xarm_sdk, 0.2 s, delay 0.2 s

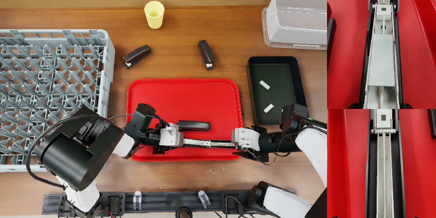R 168 -208 57, 5 59 -80, 99 -11 -2, 46. L 191 -32 17, -8 -88 -47, -100 9 0, 29. Camera 64 30 785, 31 0 -95, -2 -100 0
right.set_servo_cartesian([168.2, -207.9, 57.4, -178.5, -36.4, 82.6])
right.set_gripper_position(416)
left.set_servo_cartesian([191.0, -31.5, 16.6, -179.7, -62.1, -95.5])
left.set_gripper_position(261)

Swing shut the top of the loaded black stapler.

right.set_servo_cartesian([167.1, -210.8, 46.4, -178.2, -35.6, 82.6])
right.set_gripper_position(419)
left.set_servo_cartesian([188.4, -30.4, 15.6, -180.4, -61.9, -95.5])
left.set_gripper_position(0)
